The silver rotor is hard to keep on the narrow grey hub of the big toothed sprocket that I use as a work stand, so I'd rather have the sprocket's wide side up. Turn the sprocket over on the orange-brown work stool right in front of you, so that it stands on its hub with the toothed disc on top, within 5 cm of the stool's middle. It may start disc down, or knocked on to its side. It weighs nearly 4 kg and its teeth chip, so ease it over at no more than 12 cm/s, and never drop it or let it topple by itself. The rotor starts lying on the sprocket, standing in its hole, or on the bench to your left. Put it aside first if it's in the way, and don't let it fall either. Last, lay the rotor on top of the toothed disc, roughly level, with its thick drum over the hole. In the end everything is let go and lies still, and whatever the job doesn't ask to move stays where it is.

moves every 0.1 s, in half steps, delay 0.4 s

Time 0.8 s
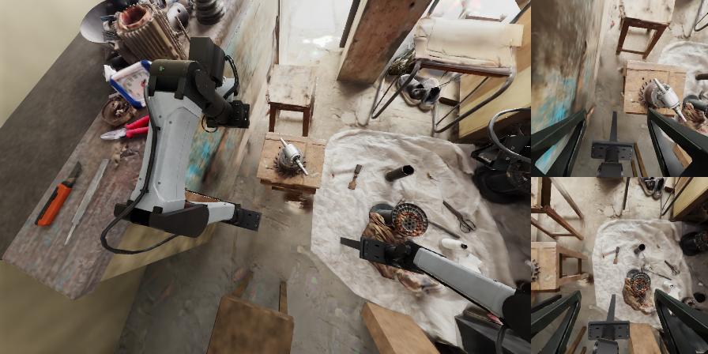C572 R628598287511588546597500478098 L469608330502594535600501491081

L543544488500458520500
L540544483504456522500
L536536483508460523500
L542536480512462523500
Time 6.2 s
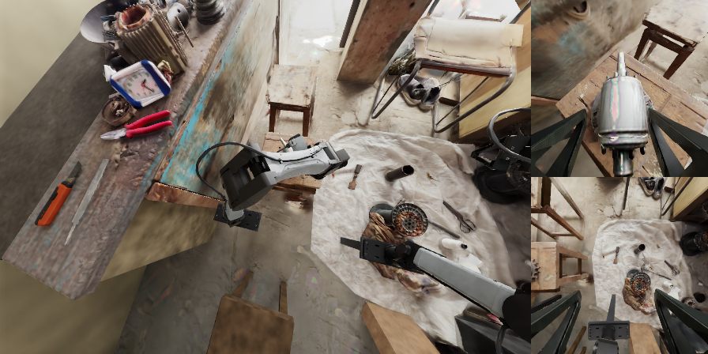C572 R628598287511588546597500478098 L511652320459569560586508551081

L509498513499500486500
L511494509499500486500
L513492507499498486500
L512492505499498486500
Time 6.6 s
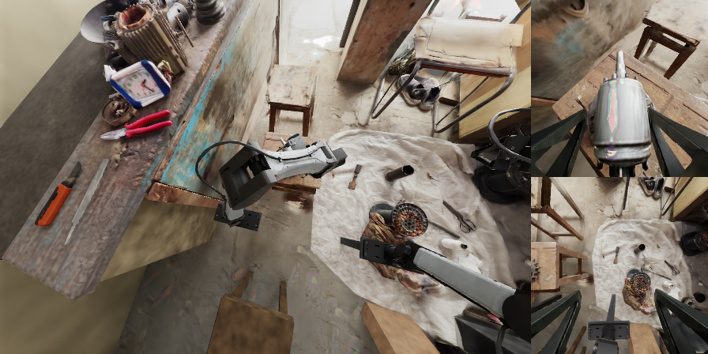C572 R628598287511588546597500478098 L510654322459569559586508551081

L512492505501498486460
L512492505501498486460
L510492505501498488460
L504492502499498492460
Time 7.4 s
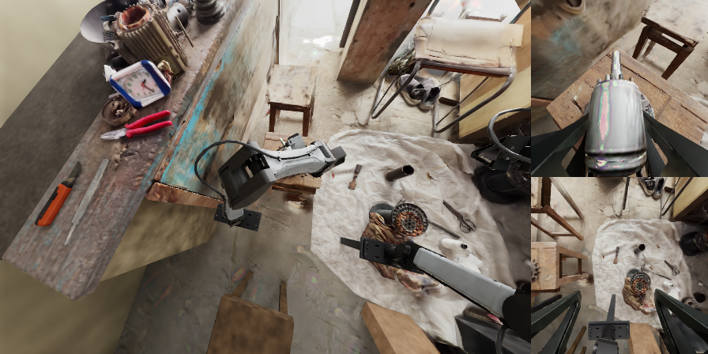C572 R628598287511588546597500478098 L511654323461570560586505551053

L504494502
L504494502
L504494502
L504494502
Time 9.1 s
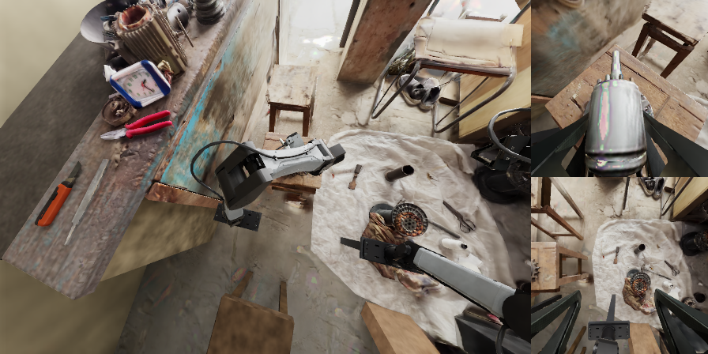C572 R628598287511588546597500478098 L511653322463573557586503551053

L479392514517500510490
L475416514517500510490
L473438512517500512490
L477448514517500512490
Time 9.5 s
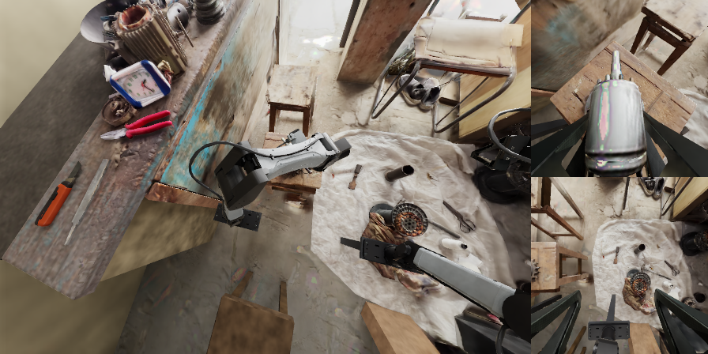C572 R628598287511588546597500478098 L514646322466578553586503551053

L481448516517500510490
L482448517517500508490
L486450519519500508490
L488454519520500506490
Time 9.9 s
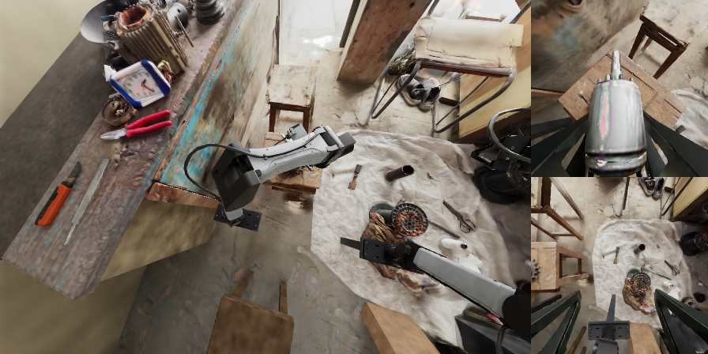C572 R628598287511588546597500478098 L513642321465578553586504551053

L490464521520500506490
L490476519517500508490
L490480519512502505490
L490480519506504503490
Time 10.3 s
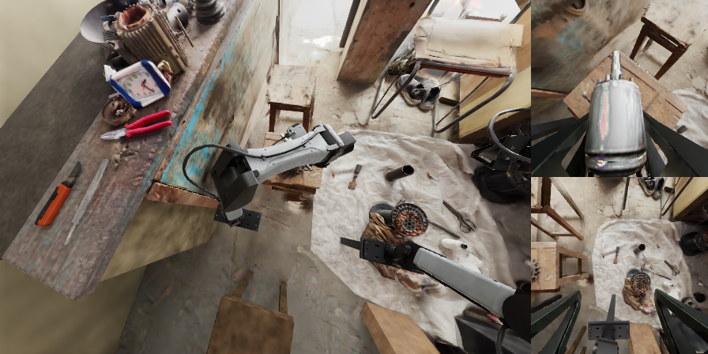C572 R628598287511588546597500478098 L512639321465577553586504551053

L484468521498508498490
L478456524492512495490
L467438531487518489490
L465428531481524484490
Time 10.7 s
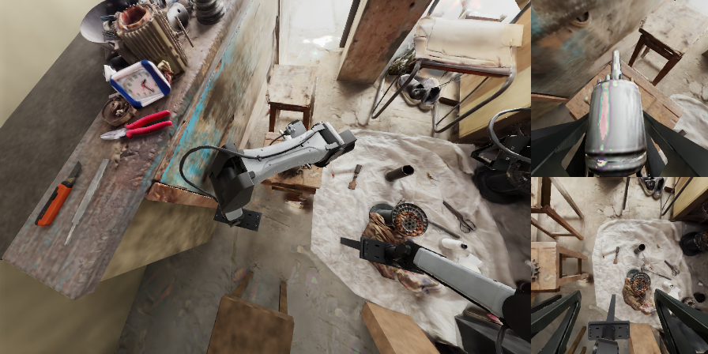C572 R628598287511588546597500478098 L511636322464574557586503551053

L464420525477534482490
L468416521478542480490
L474414518484550479490
L482414517488556475490
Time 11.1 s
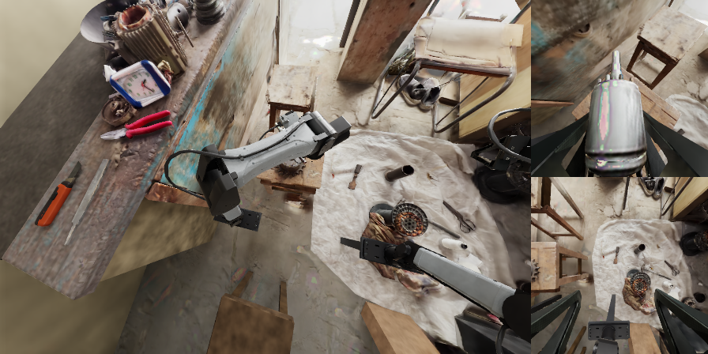C572 R628598287511588546597500478098 L504626327468576556588503547053

L493412513496560474490
L503406514504562472490
L513400513515566471490
L519394514523568472490
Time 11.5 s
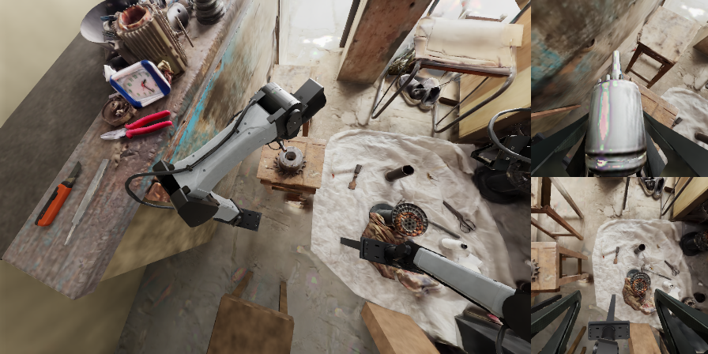C572 R628598287511588546597500478098 L490610328477581553594504534053

L525390512531568473490
L531384513538568473490
L537380515544566474490
L542374520550566474490
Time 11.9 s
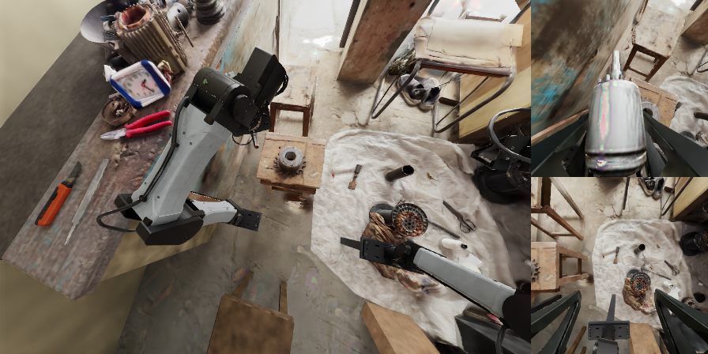C572 R628598287511588546597500478098 L477596324489582556599503515053

L540376528554558477490
L537376537556550477490
L530384551554538479490
L523386564554528479490
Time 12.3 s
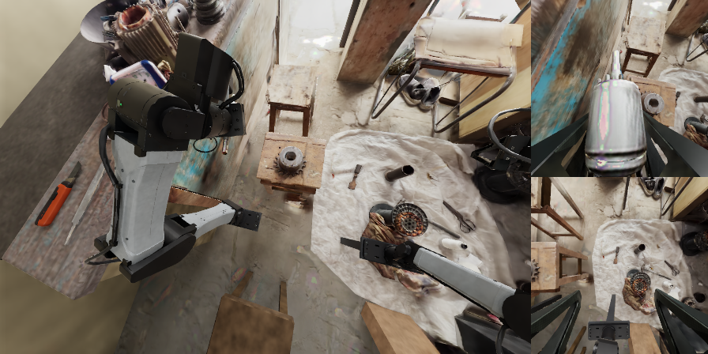C572 R628598287511588546597500478098 L466585315499578562600505496053

L541398578550528476490
L534402589550518474490
L522402596550510474490
L523402600553510472490
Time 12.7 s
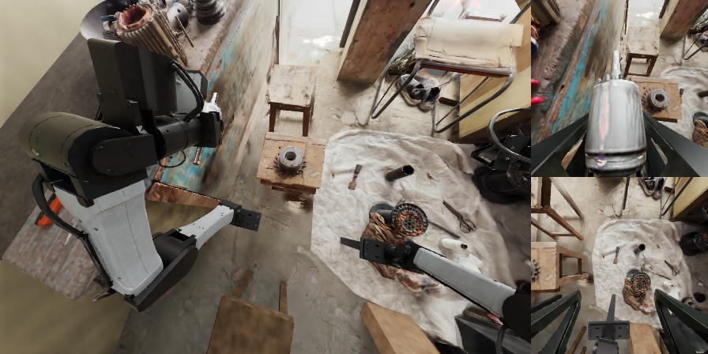C572 R628598287511588546597500478098 L456577308498573568599510492053

L537402604552516474490
L559406606552528474490
L567406608552532474490
L569408610552532474490
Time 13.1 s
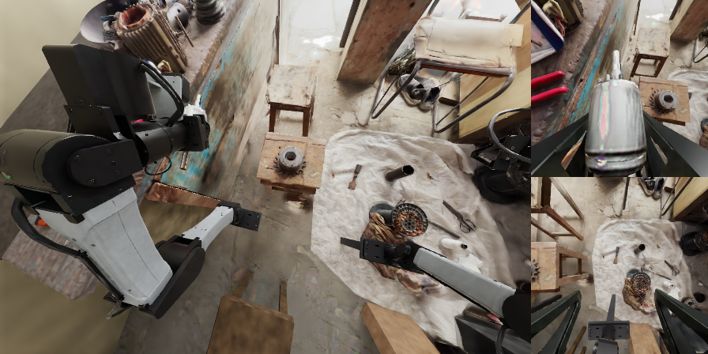C572 R628598287511588546597500478098 L449576306491573568599512500053

L569408610552532474490
L567408610552532474490
L565408610552530474490
L561406604554528477490
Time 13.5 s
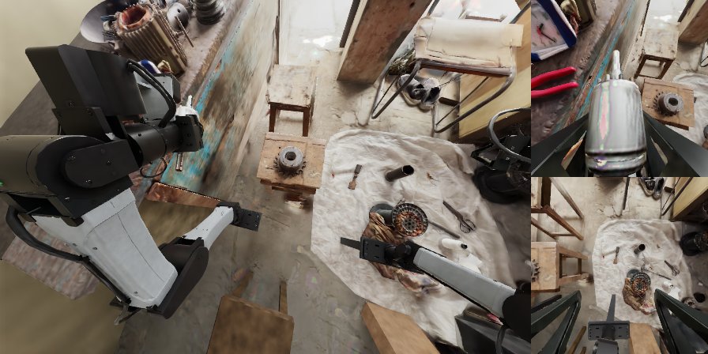C572 R628598287511588546597500478098 L446576306488572568599512505053

L554402593556522479490
L515396578560506481490
L476396564558488485490
L467400557555484489490
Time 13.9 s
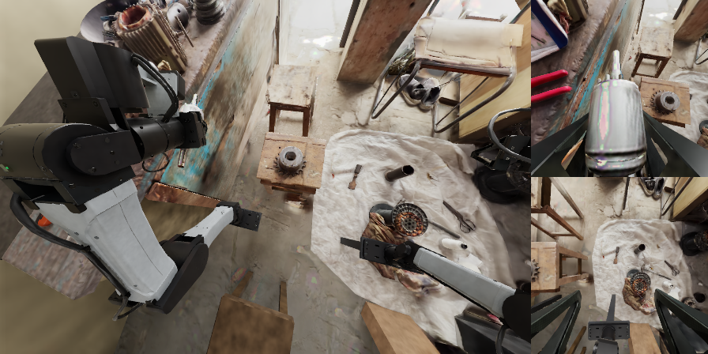C572 R628598287511588546597500478098 L449577309493574567600509500053

L452402548553478495490
L448404542552476499490
L456406542550482498490
L447406536550478502490
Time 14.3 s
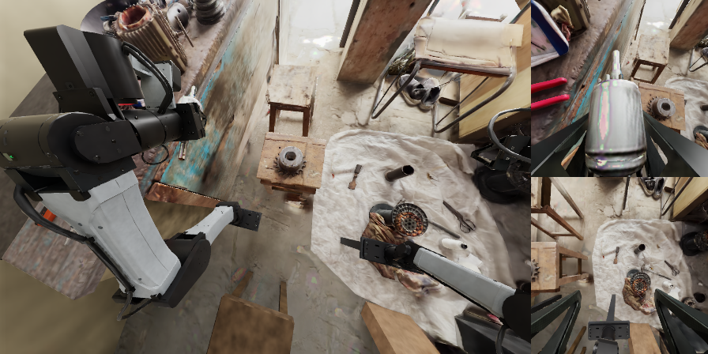C572 R628598287511588546597500478098 L447574312492571569600505506053

L441406529550476504490
L451410530548480506490
L448412524545480508490
L442412517545476510490
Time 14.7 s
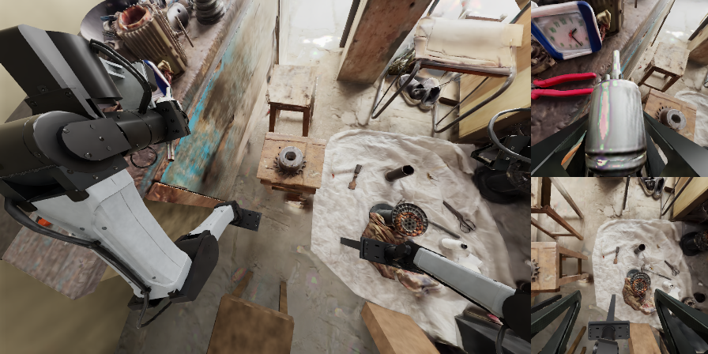C572 R628598287511588546597500478098 L436572310477569569596505526053

L450414520543482510490
L440418519541478514490
L434420518539478515490
L440422525539482515490
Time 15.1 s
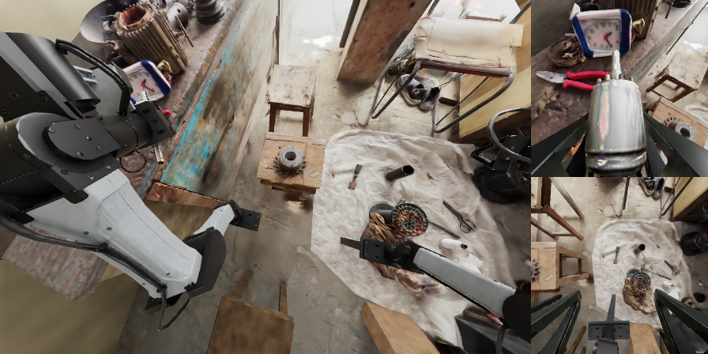C572 R628598287511588546597500478098 L426569306464567565589505545053

L429424528537482517490
L421426529536480519490
L425426534534484521490
L413426533534484523490
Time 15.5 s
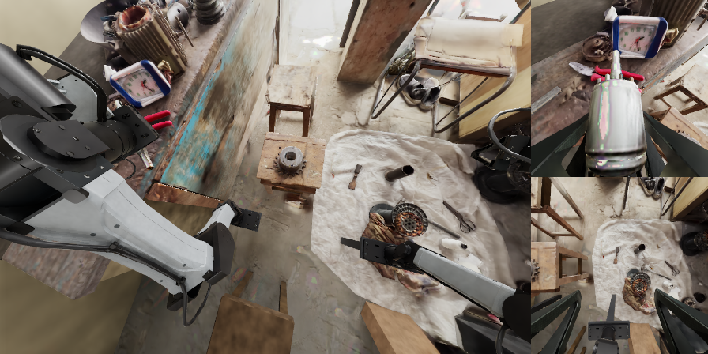C572 R628598287511588546597500478098 L416568300451566557578505562053

L403424534534484525490
L403420534534484527490
L397420535533484531490
L391420535533486533490
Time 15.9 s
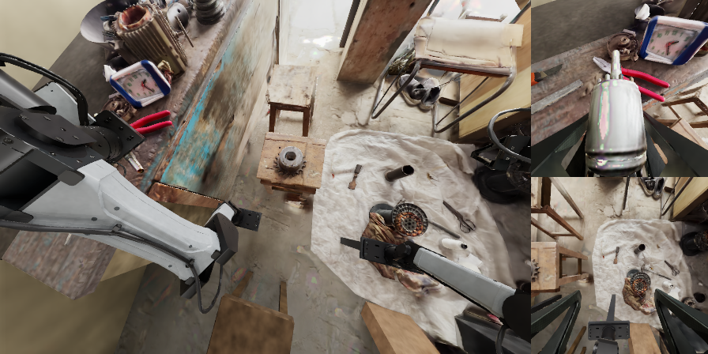C572 R628598287511588546597500478098 L408569296444568547568505573053

L393418531533486535490
L385424530531486533490
L383430532529488533490
L391430535527492532490
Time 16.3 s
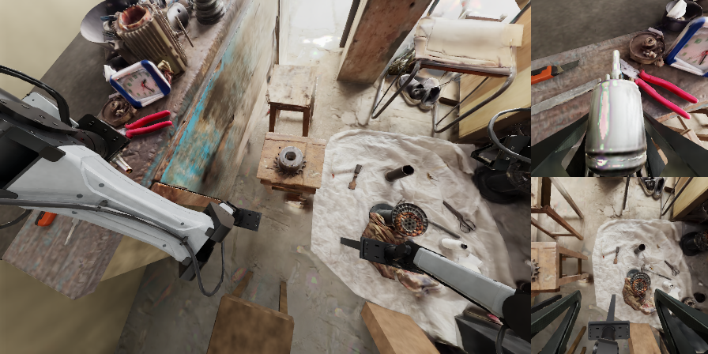C572 R628598287511588546597500478098 L397571293440571536555505583053

L394434537527494532490
L402434538525498532490
L409434536525498532490
L422430537527500534490
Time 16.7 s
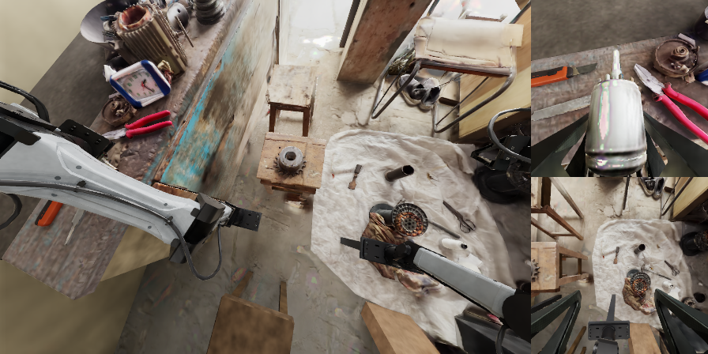C572 R628598287511588546597500478098 L385573290438574526544506589053

L428432540527502534490
L434432540525504532490
L434434540525504532490
L436436541525504532490
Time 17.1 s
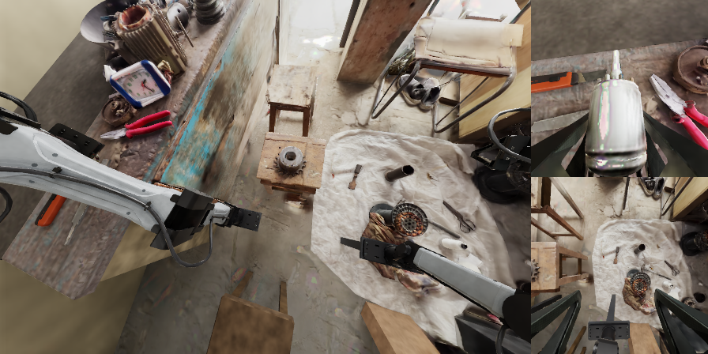C572 R628598287511588546597500478098 L377576290439576522540506592053

L442440539523504530490
L449436538525504532490
L449436536525504532490
L449436536525504530490
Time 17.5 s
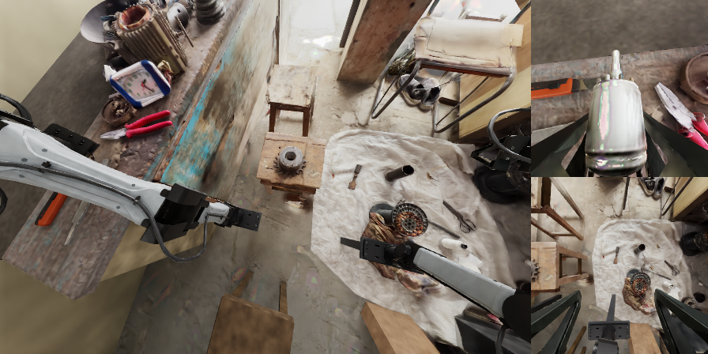C572 R628598287511588546597500478098 L373577291440577520539506592053

L447438536523504530490
L449438538523504530490
L455438536523506530490
L461436535525506532490
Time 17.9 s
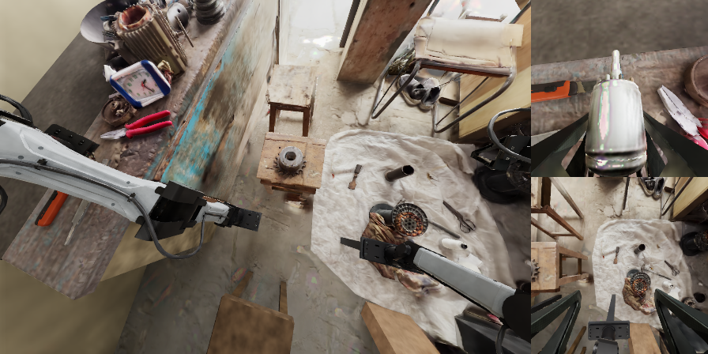C572 R628598287511588546597500478098 L372578291440578520539506592053

L463432533525506532490
L463432533525506532490
L463432533525506532490
L463432533525506532490
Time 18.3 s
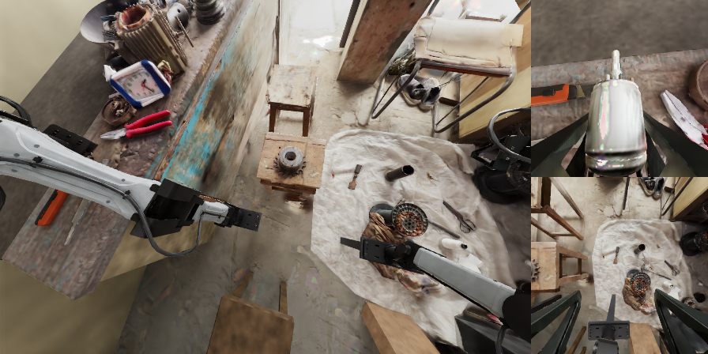C572 R628598287511588546597500478098 L370579291441578519538506592053

L463432531523504532490
L466436525519502532490
L468442519515502529490
L473448516512500527490
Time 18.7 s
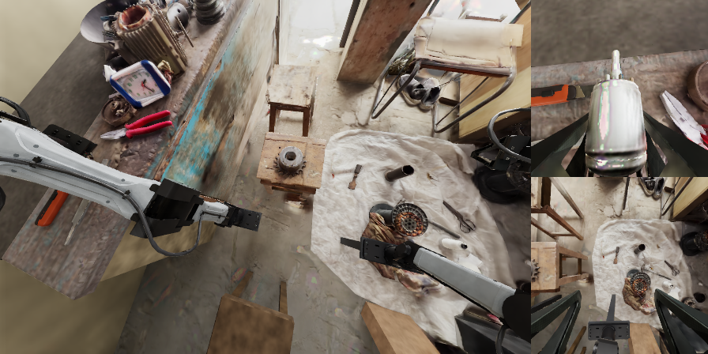C572 R628598287511588546597500478098 L369578292441578522539504592053

L479456512510500523490
L483462509508500519490
L486472505505500514490
L488482505503500510490
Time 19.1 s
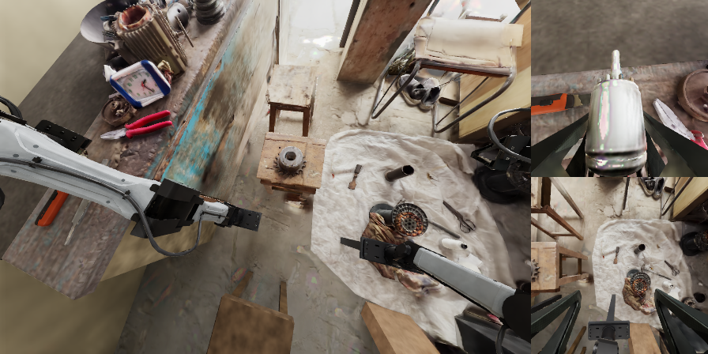C572 R628598287511588546597500478098 L367575294437573526540502592053

L490488505501500506490
L490492505
L490492505
L490492503
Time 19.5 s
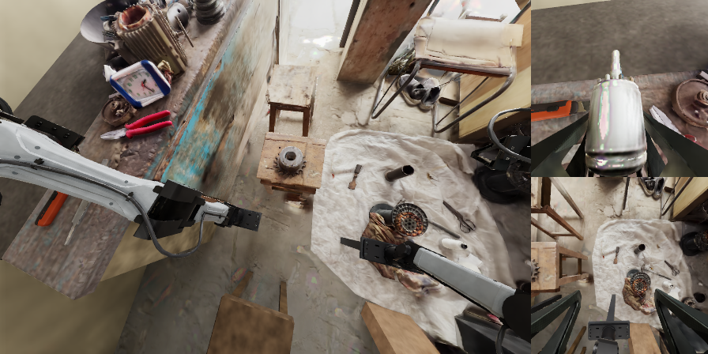C572 R628598287511588546597500478098 L366572295433569528539501592053

L490492503
L490492503
L490494505
L490496503
L490498503
L488498503
L490498505
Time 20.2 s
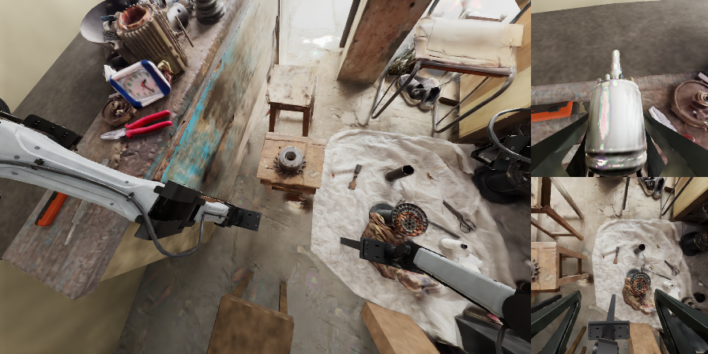C572 R628598287511588546597500478098 L366571295432568528539501592053

L490498505
L490496505
L488506505
L487512507502496504490
L487532511502494504490
L491542511502490504490
L499526510503492506490
L501506506505492510490
L500488502507492517490
L500486498507490517490
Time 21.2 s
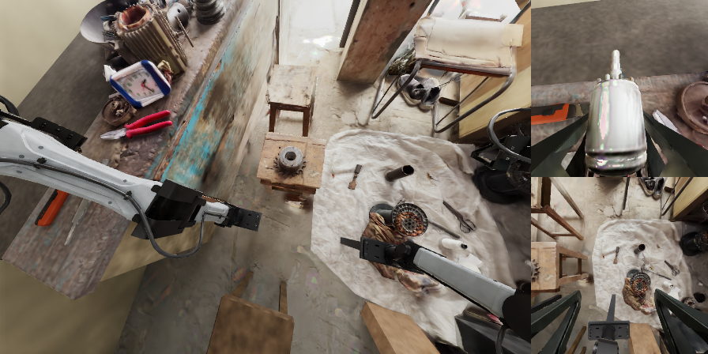C572 R628598287511588546597500478098 L364578296434571525538502593053

L504490496507492515490
L504494496505494510490
L504498496503494510490
L504498496503496510490
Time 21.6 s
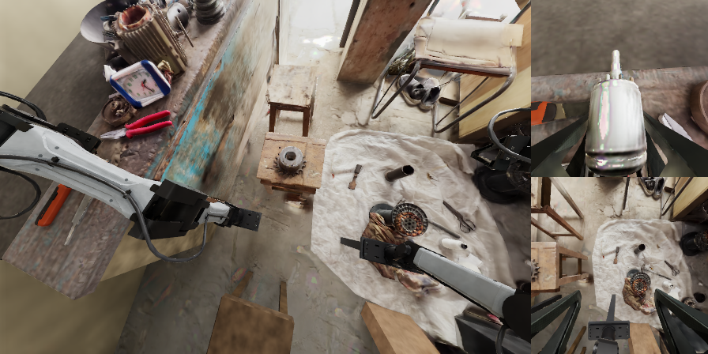C572 R628598287511588546597500478098 L364583298434571524536502593053

L505498494503496508490
L505502494501496506490
L505500494
L506500495
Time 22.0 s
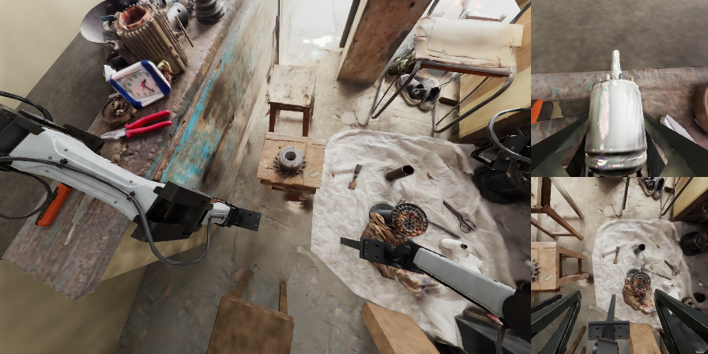C572 R628598287511588546597500478098 L363584298432569524534502594053

L506500495
L506500495
L507500493
L506500495
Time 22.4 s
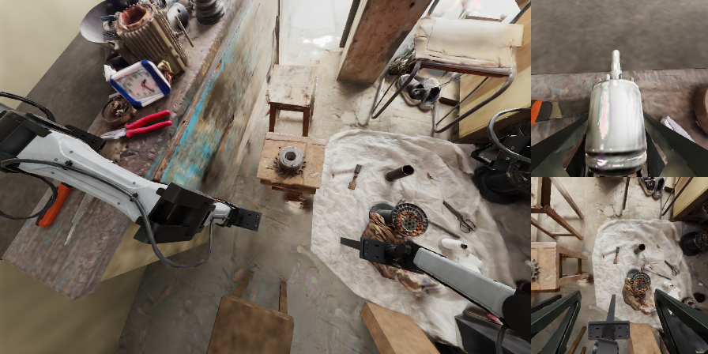C572 R628598287511588546597500478098 L363584298431568524534501594053

L506500495
L506500495
L504500496
hold
hold
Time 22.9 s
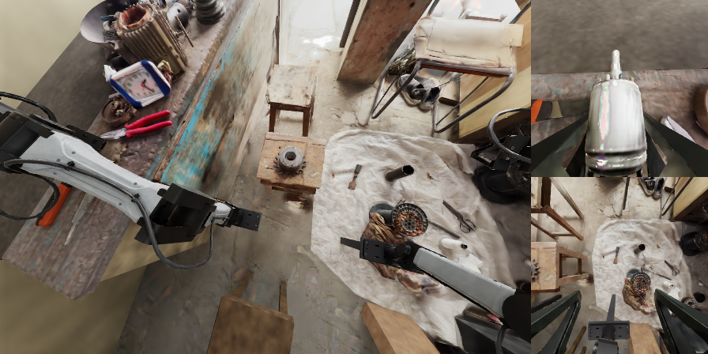C572 R628598287511588546597500478098 L363584298430567523533502594053

hold
L500500498500500500521
L500498498500500500521
L500498498500500500518
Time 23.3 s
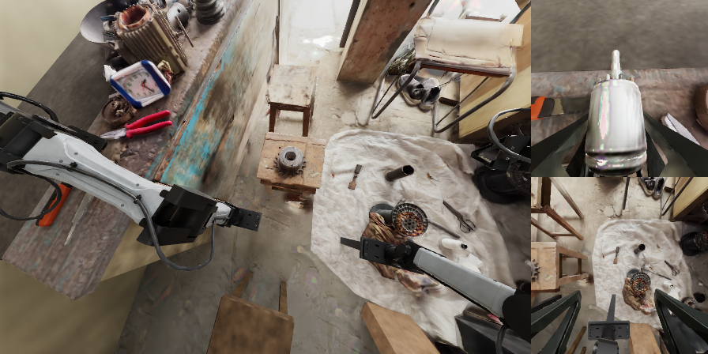C572 R628598287511588546597500478098 L364584298429567523532502595053

L512558495488502475500
L510618499478504454500
L512632499474504448500
L533606491476504450500
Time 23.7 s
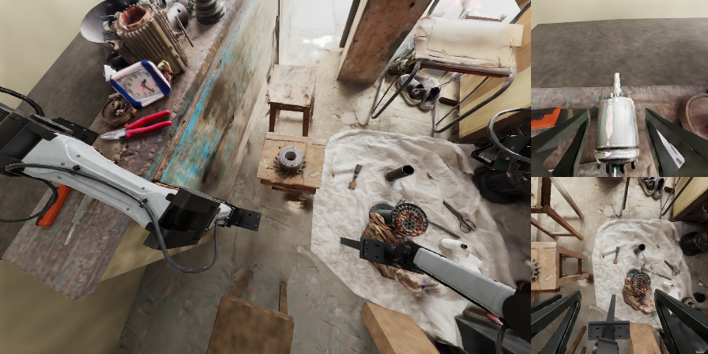C572 R628598287511588546597500478098 L363568298417548528531499595072

L550574484480504456500
L568550484482506458500
L577540487482510458500
L595546496480516458500
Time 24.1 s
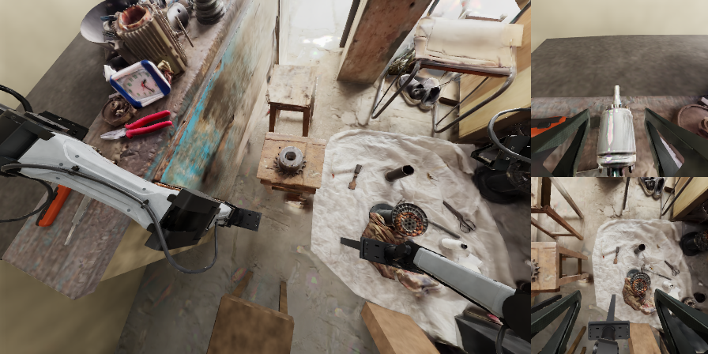C572 R628598287511588546597500478098 L361572299419551527531500595072

L606556503476522456500
L588576502476520454500
L596574500476524458500
L604572503475528462500
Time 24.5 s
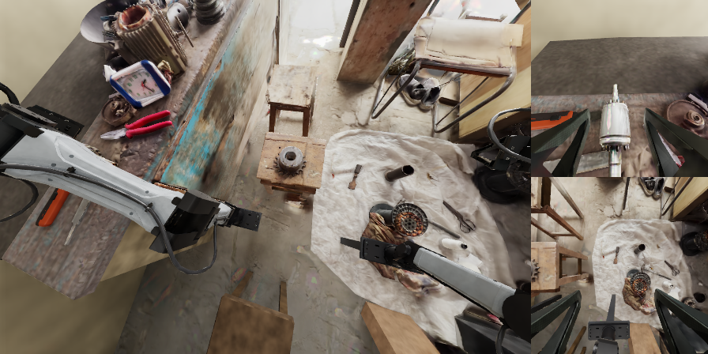C572 R628598287511588546597500478098 L367563298419550529533499594072

L606568505475530464500
L612562502477534468500
L614564500475536470500
L610568502475536470500
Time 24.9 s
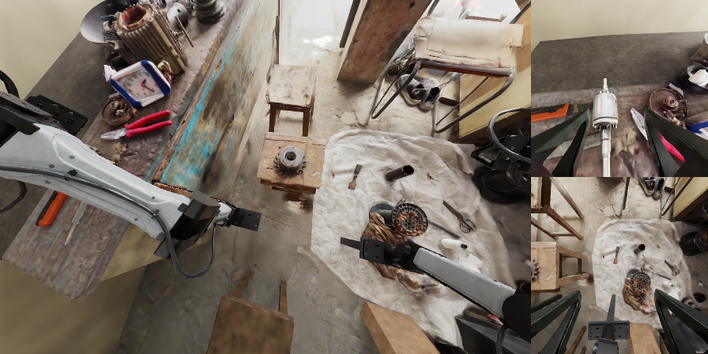C572 R628598287511588546597500478098 L376562301424554536542499591072

L614574504473540469500
L612578504471542469500
L602584503469538469500
L602588505467540469500
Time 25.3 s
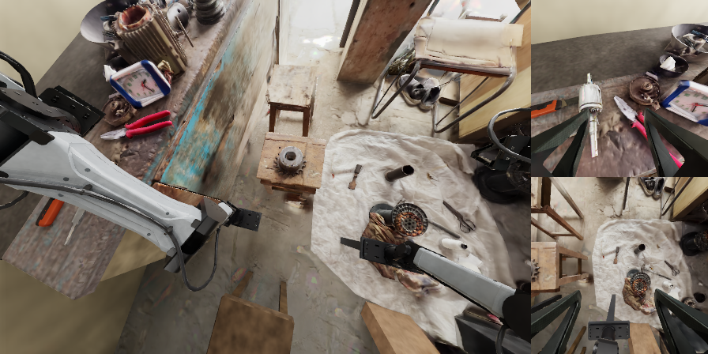C572 R628598287511588546597500478098 L390559304429552548556500583072

L604590507464544471500
L590592504464538473500
L590594508462540475500
L593594512460542476500
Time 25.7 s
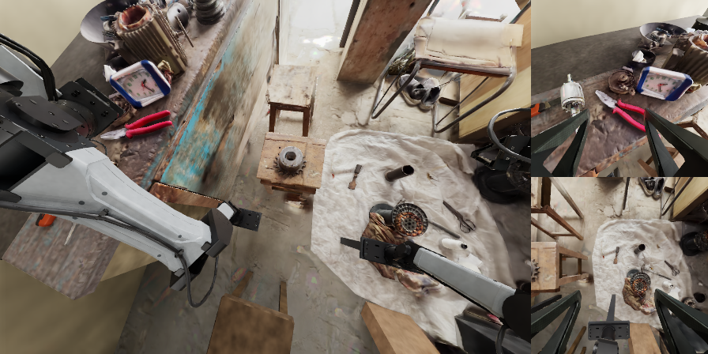C572 R628598287511588546597500478098 L404557307439550561571501571072

L580590509460536476500
L578594509460536478500
L581596511458538480500
L576594509457536482500
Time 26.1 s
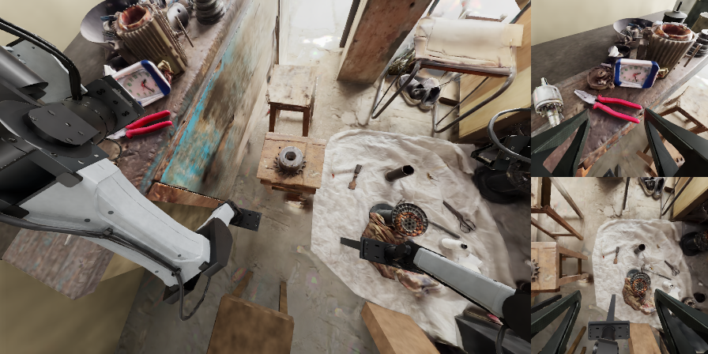C572 R628598287511588546597500478098 L416558312453551572584501554072

L578588505459536486500
L580590503459538488500
L574590500459536488500
L575586494459536492500
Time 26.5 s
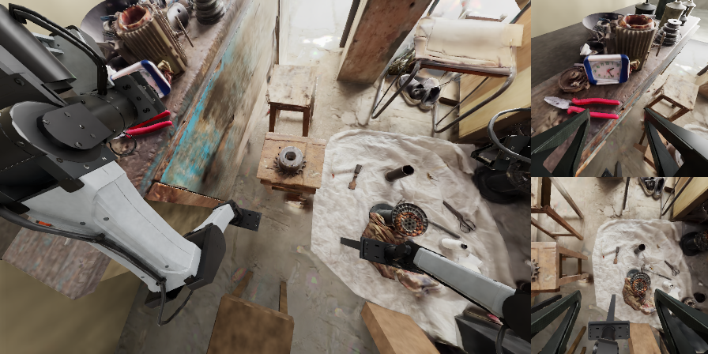C572 R628598287511588546597500478098 L426560317466553578592501539072

L583582493460540495500
L577582491460536495500
L575584487460536499500
L582584483460538501500
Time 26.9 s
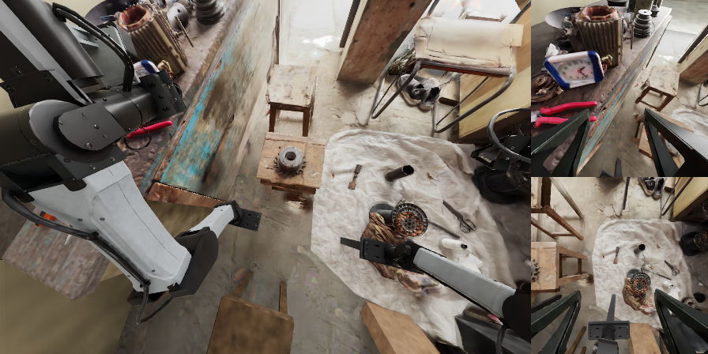C572 R628598287511588546597500478098 L437562321481555581598501522072

L574582480460534501500
L572588478458532502500
L574592480456532502500
L564594481455526504500
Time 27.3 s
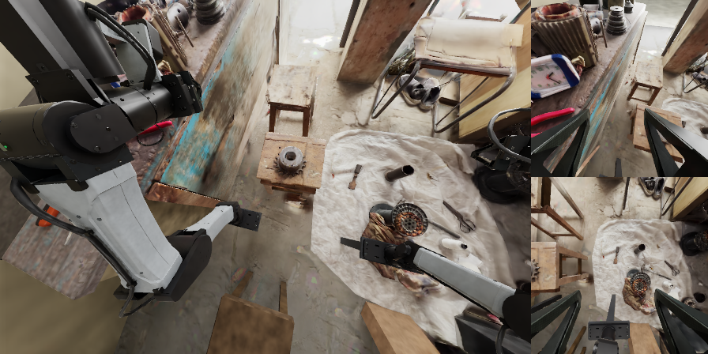C572 R628598287511588546597500478098 L452564323500556583600502499072

L559602489450520502485
L561608491448516501485
L553606491448512503492
L551616492444506503500
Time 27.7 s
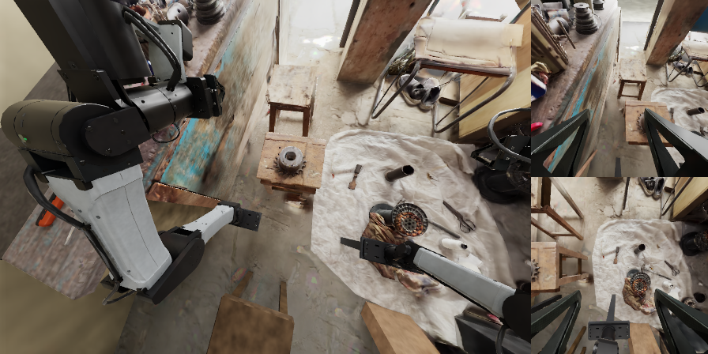C572 R628598287511588546597500478098 L463565323513557581599501483072

L547620496442500501500
L539618493442498503500
L539626495437494505500
L541628494437492505500
